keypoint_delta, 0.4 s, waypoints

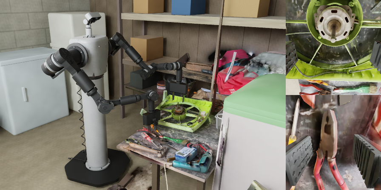R 68 887 1683, 4 100 -4, -76 1 -65, 44. L 285 746 1936, 1 100 1, 84 0 -54, 80. Camera 936, 0 34 94, 100 0 0

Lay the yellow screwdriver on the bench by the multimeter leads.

R500497501497499496503499502 L501500501498500499498501499
